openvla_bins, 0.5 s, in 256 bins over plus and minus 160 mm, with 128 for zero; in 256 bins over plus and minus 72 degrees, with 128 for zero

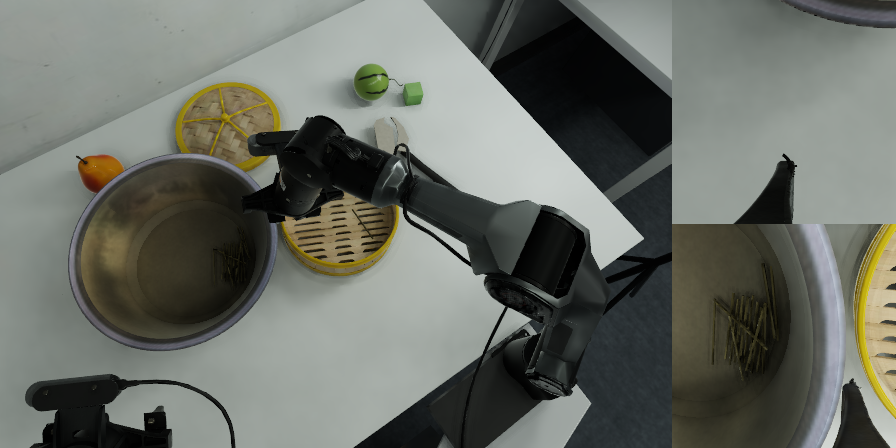R -78 -17 681, -25 30 92, 94 -15 30, 26. L -267 247 542, -14 2 99, 99 -5 14, 77. Camera 783, 1 -35 -94

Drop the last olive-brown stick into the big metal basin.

200 133 190 127 137 102 67 128 128 128 128 128 128 200
